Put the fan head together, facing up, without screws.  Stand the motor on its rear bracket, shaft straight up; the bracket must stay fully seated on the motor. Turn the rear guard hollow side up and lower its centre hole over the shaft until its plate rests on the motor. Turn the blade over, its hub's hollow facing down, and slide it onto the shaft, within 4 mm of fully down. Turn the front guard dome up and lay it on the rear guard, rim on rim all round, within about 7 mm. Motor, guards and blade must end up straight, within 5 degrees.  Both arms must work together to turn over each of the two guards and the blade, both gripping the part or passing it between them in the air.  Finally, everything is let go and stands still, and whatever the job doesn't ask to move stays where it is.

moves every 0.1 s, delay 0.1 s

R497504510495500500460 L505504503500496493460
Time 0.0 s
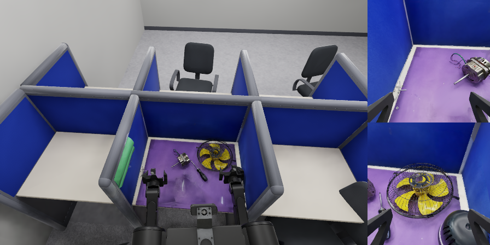C549 R569777393493535593600499507099e588790279 L456777387497536593600501503099e450790271

R497508520490501499460 L511508506500492486460
R493505530489501500460 L517513508499492481460
R493508529488501500460 L516512510499492481466
R492512528488501500460 L511510510499490483482
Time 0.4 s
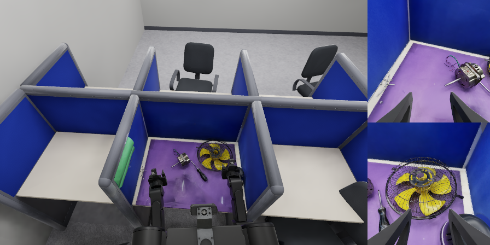C549 R567779400493548587600500508040e586789289 L460780389495537593598482513042e460791272

R494513527488502500468 L514511509499491482495e520501510
R493513527488501500488 L515512509500492482500e513500510
R492512527487501499500 L516511510500493486500
R493513527487501499500 L516511510499492484500
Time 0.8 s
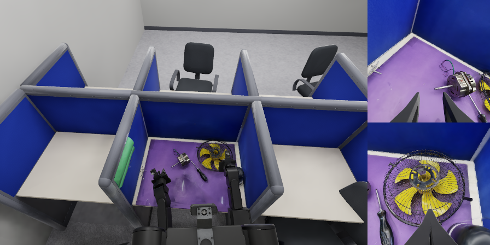C549 R564782410494562578600500507000e583787304 L464784392490538592587459526030e469792275

R491512528488501500500 L521510511499492481500e517499513
R493514527487501500500 L514511510499491482500e508499513
R493515526486501500500 L515509510500494487500
R494516524487501500500 L514510510499492485500
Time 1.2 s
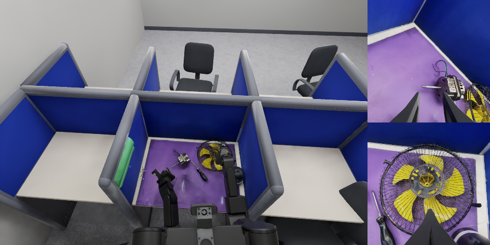C549 R560786421495575566600501507000e580782318 L469788396488539591570438536030e476791279

R497512514492501499500e499490519 L513508506499495489500e504499509
R498514511491501499500 L510507507500495489500e496500509
R500512506494500499500e500493511 L502504505500498496500e487501506
R502513511493501499500 L506507506499496492500
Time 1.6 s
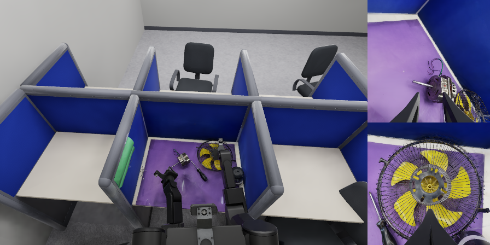C549 R558789426496582557600501506000e579777327 L474791398488541590555427541030e480791282

R502510507495501499500e500493510 L506503505500497494500e497500507
R501506505497501499500e500496507 L504503503e489501507
R501511506494501499500 L508503506501498494500
R501510506495501500500e500493510 L503502506501497495500e495500507
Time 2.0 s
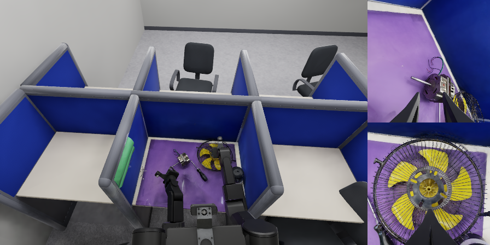C549 R559792429497585552600500506000e579775331 L476793399487543590546422544030e479791284

R501505504e500496506 L501503503499499497500e490500507
R500511505494500500500 L507503505500498493500
R500510505495501500500e500493510 L501502505500496495500e495500507
R501512510493501499500 L507506507499494490500e504498508
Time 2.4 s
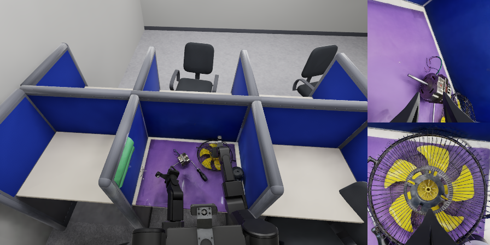C549 R559794431497588547600500505000e578772334 L477794401487543589536418545030e478790286

R500511505494500500500e500492510 L508502506501498494500e497499507
R501507503497501500500e500495506 L502503503e491500505
R501504499 L506506504499497493500
R501505498e500500500 L503504504499497495500e497499506
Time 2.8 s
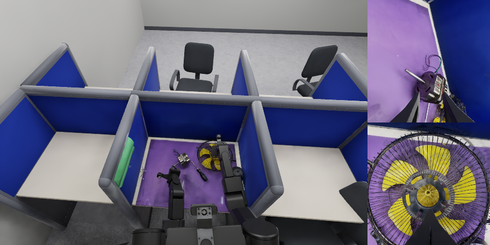C549 R558796434498590543600500505000e578770338 L480795402487544589526415546030e478790288

R501505499e500500500 L501503503499498498500e491500506
R501504499 L507502506501497494500
R501503499e501500500 L502504505500497494500e497500505
R501502499 L506509506499495490500e504499506
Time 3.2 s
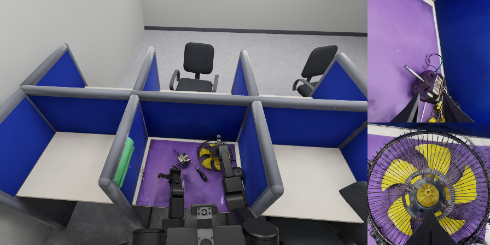C549 R558796434498590543600500505000e578769338 L482797403486546588516413547030e478790289

Re501499500 L504504505500497494500e498499505
Re501499501 L500504503e492500505
L503504505500496493500
Re501499501 L502504506501497495500e496500505
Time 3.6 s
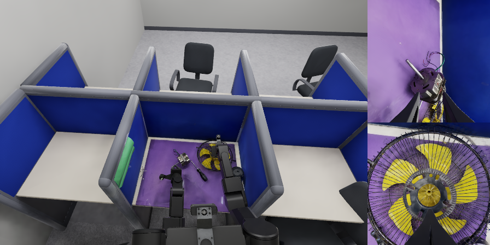C549 R558797433498590543600500505000e578769338 L484799404487547587505412548030e478790290

L502511506499495491500e500499505
L504514508499494487500
Re501499501 L499512506499495492500e499499504
L501513504499495491500e497500504
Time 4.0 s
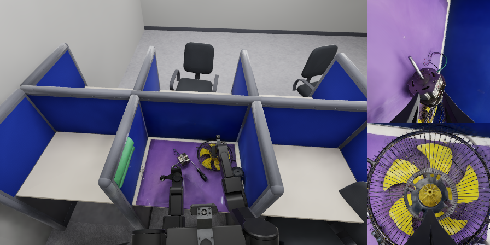C549 R557797433497590543600500505000e578769338 L484802407487549586488413547030e479790291

L501513505500496491500
L495516505498495492500
L495511503498496495500e489500505
L502506504499497495500e486500506
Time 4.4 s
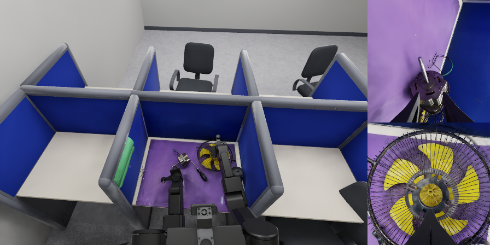C549 R557797433497590543600501505000e578769338 L485807408487551585473415546030e479789292

L499506505501499497500
L494509505500497496500
L494511503499496495500e487500505
L497510504499496494500e484500506
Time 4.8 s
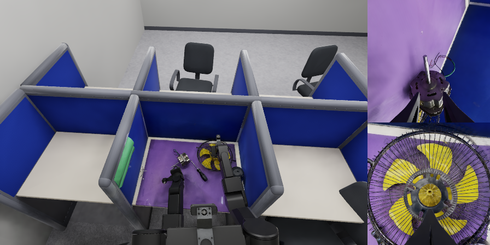C549 R558797433498590543600500505000e579769338 L486809409488551585464418544030e477789293

L494507504499499499500
L496505503
Re504498502 L497501502
Re504498502 L497501502
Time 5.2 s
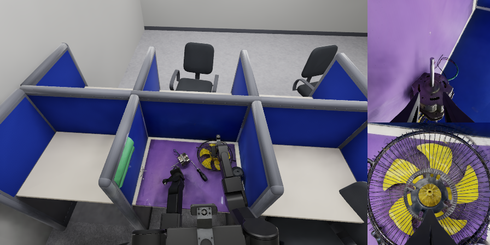C549 R557797433497590543600501505000e579769338 L486811409488552585460420544030e474789294

L497500502
L497500502
L497500501
L497501500
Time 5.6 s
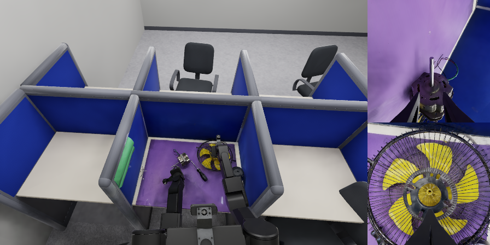C549 R558797433497590543600501505000e580769338 L486811410488552585460420544030e474789294

L497501500
L497501500
hold
hold
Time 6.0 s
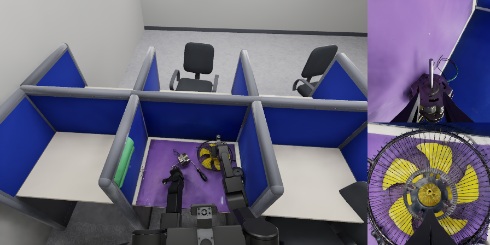C549 R558797433497590543600501505000e580769338 L485811410488552585460420544030e474789295

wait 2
L499505508
L498509515500501500500
L498508513e485497516
L498508510e483497513
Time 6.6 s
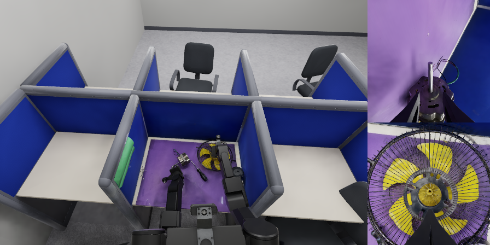C549 R558797433497590543600500505000e580769338 L484813414489552585459420544030e472789298

L500508509500502503500
L504509508
L506505506
L505504505
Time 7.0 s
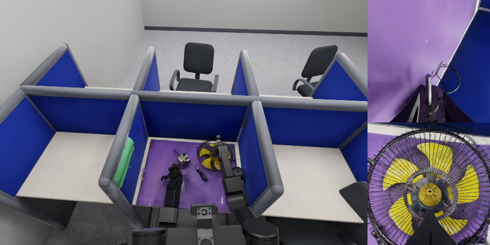C549 R558797433497590543600500505000e580769338 L482815417488552585460420544030e468788302

L504504505e493497508
L503503506e492497509
L501504506500502502500
L502504505
